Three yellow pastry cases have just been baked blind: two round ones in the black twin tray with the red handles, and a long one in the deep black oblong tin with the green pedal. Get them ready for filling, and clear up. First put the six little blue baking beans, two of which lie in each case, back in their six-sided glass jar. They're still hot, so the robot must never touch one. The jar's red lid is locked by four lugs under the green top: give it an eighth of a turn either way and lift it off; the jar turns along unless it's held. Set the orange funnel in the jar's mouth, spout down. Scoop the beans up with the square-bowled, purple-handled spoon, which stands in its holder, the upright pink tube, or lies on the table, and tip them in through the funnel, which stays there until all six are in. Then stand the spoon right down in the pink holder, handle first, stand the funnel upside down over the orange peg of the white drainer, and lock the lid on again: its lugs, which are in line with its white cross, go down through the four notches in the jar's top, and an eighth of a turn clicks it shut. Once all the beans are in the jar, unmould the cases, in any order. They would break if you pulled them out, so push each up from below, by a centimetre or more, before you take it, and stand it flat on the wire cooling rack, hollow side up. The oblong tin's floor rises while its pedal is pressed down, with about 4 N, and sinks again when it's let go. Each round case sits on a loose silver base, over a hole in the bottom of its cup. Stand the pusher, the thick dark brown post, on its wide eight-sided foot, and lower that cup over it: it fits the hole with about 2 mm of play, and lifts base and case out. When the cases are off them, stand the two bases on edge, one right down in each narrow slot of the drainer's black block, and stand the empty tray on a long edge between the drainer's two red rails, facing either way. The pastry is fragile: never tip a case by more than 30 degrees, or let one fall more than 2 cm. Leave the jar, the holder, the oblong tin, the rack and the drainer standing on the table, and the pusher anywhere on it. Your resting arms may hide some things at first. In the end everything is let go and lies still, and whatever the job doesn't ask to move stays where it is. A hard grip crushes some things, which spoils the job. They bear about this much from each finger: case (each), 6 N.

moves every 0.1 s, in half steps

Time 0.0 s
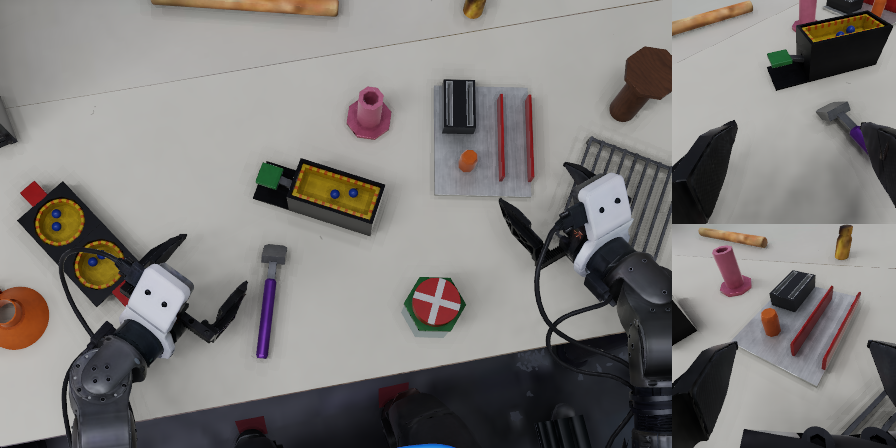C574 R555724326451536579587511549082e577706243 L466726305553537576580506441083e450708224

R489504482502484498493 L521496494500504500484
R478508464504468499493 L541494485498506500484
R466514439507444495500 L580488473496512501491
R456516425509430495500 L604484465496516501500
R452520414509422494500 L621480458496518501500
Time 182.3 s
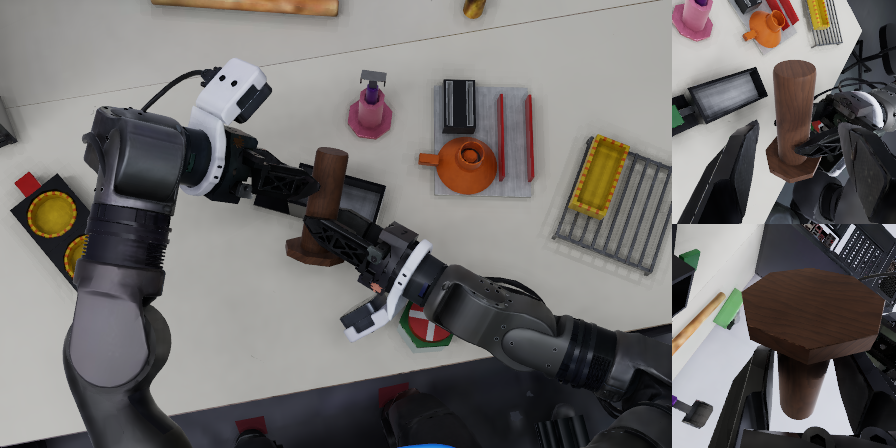C574 R494702311417507555463419454032e576697266 L491691317574566507558441444053e460659273

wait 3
L512512502
L524522502
L534528502498500498500
L539528499
L539526499
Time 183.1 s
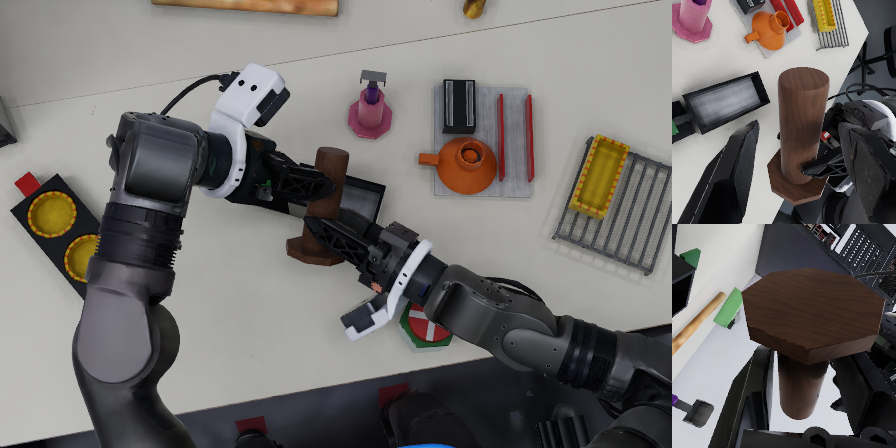C574 R494702311417507555463419454032e576697266 L495696318574567509560441445053e461661274

L537524498
L527514499
L514506498
L507502497
L505502497
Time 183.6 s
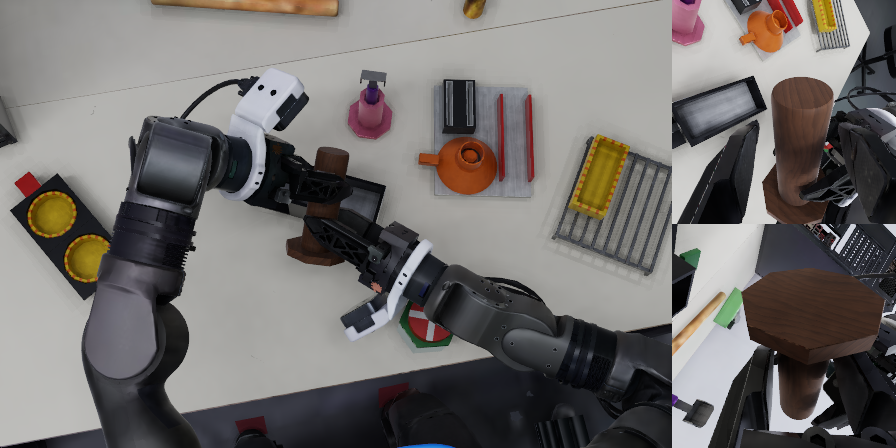C574 R494702311417507555463419454032e576697266 L499698318574567508559441445053e462663275

L505502497
L505502497
L504500499
hold
hold
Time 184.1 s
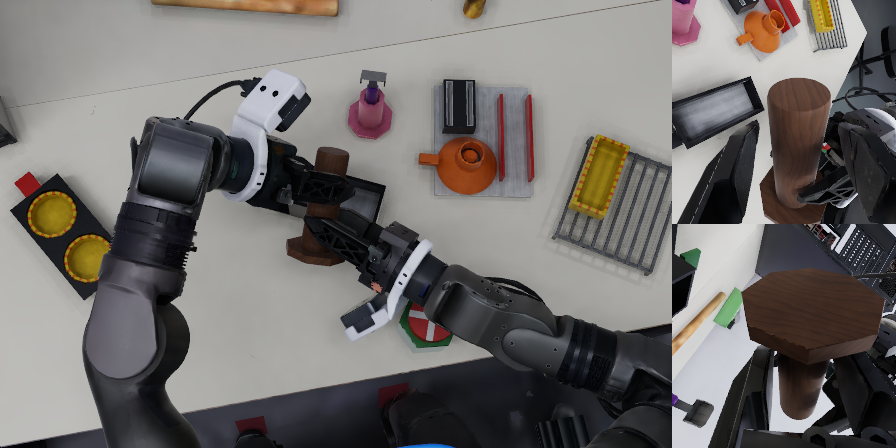C574 R494702312417507555463419454032e576697266 L500698318575566507558440445053e462663275

hold
L498502500500500500465
L498502500500500500465
L498500500500500500478
L500500500500500500487
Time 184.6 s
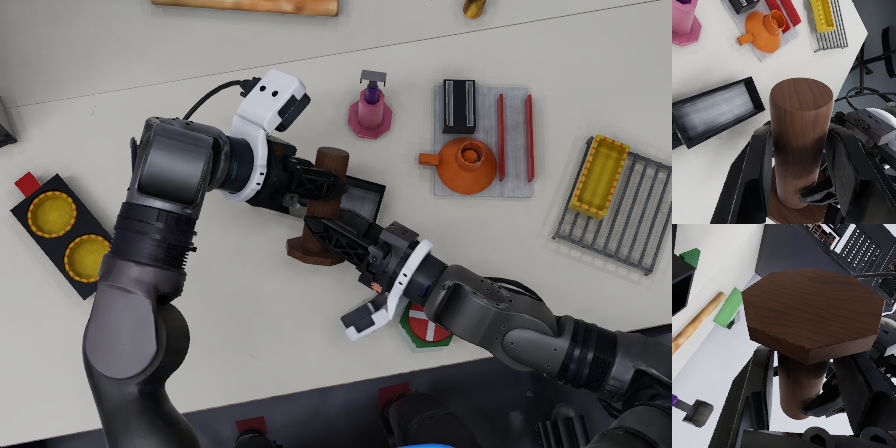C574 R494702311417507555463419454032e576697266 L499699318575566508558441445032e462663275

L500500500500498500487
L500500500500498500487
hold
hold
hold
hold
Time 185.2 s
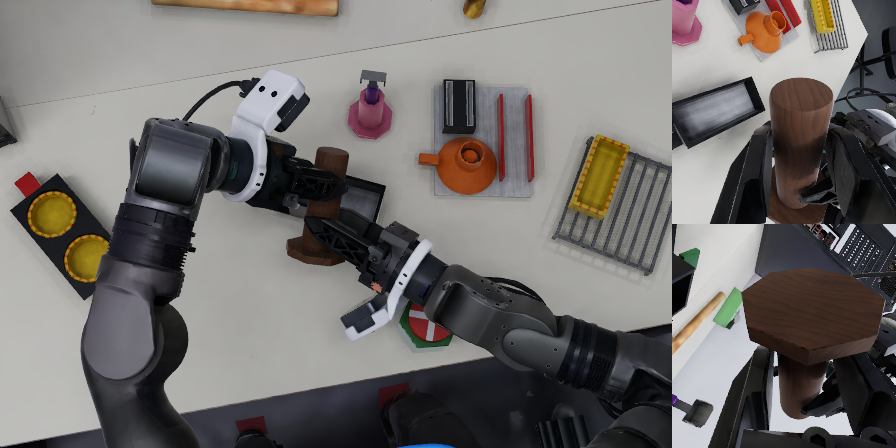C574 R494701311417507555463419454032e576697266 L499699318575566508559441445032e462663275

R500500500500500500522
R500500500500500500522
R498500500500500500516
hold
hold
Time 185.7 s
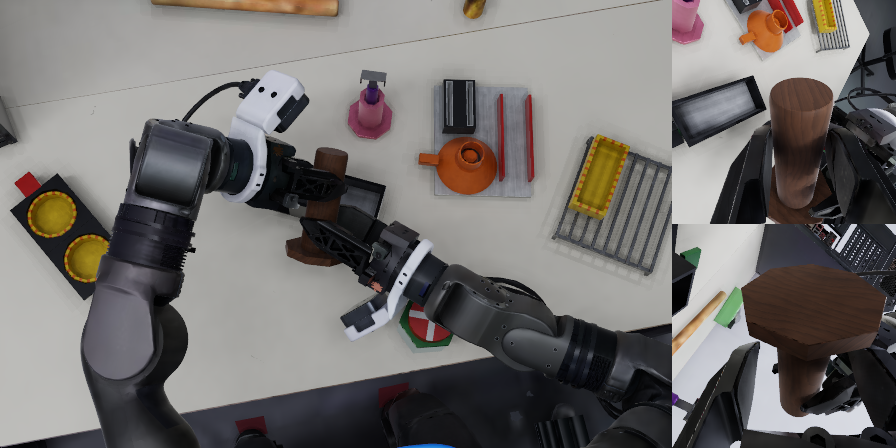C574 R494702312417507555463419454052e576697266 L499699318574567508559441446032e462664275

hold
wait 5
R520498487
R541496473
R556492461
R556484457
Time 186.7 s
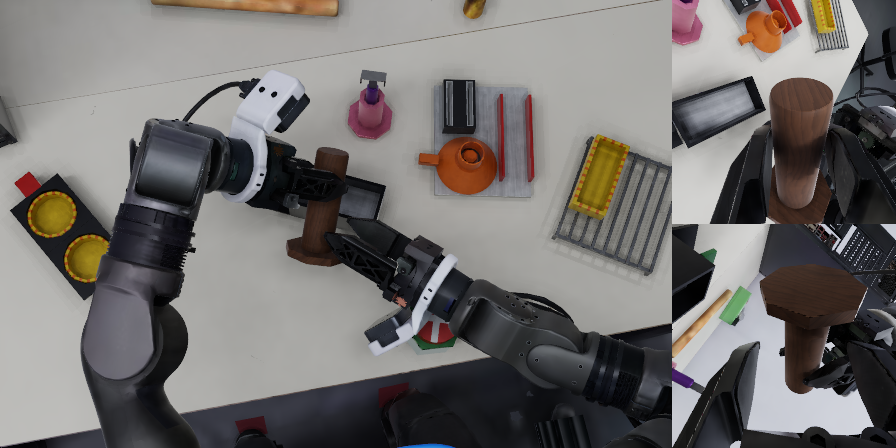C574 R501702307417508555462420455052e581694262 L499699318574566508559440445032e460665273

R537486472 L496510489517498497490
R515488486 L490520478531496495490
R501492496 L489522459557494490490
L500516453573496488490
L500508453588494487490
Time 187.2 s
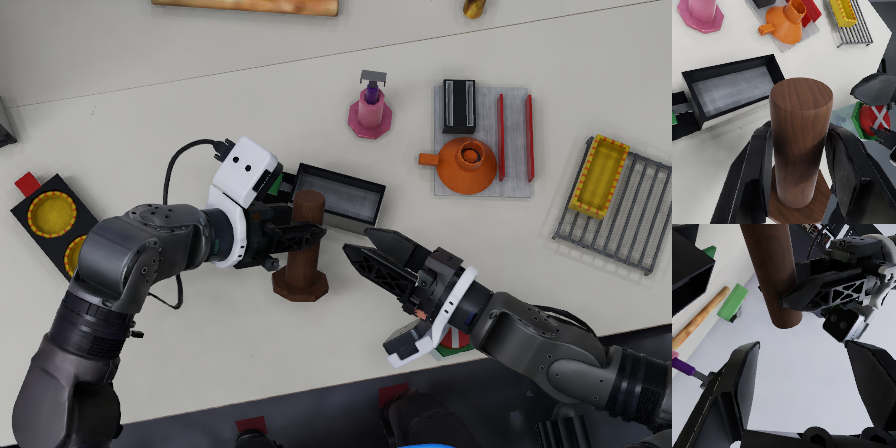C574 R504700305417506555463420454052e585691258 L494710309575559530562455435032e444681258

L501500458594494486490
L495502460596492486490
L488504461595492488490
L489496468585494491490
L489496472574494495490
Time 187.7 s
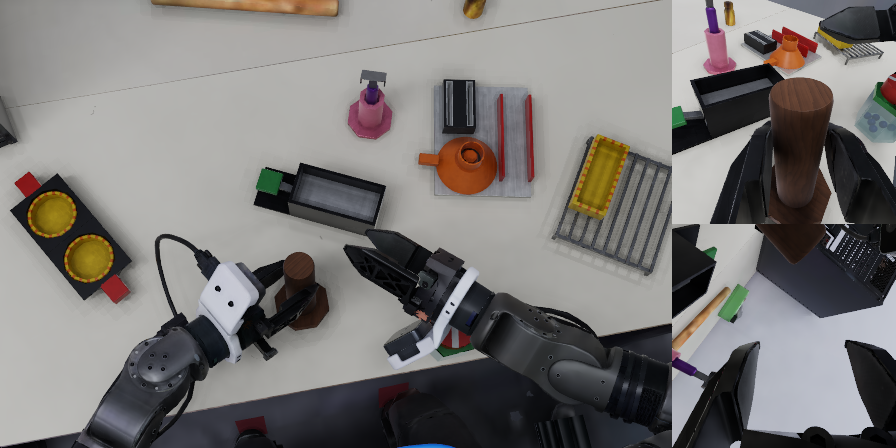C574 R505700304417507555463419454052e585691258 L492717299576525560564490424032e438696230

L497490485547498498490
L497496493522498502490
L500496498508500501490
L501500496
L501500494
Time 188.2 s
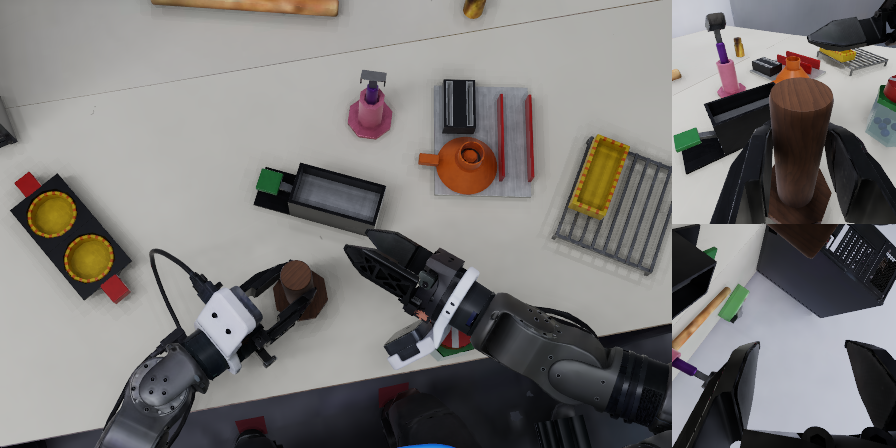C574 R505700304417507555463419454052e585691258 L491716298575515564565502424032e440699226

L501502494
L501502494
hold
hold
hold
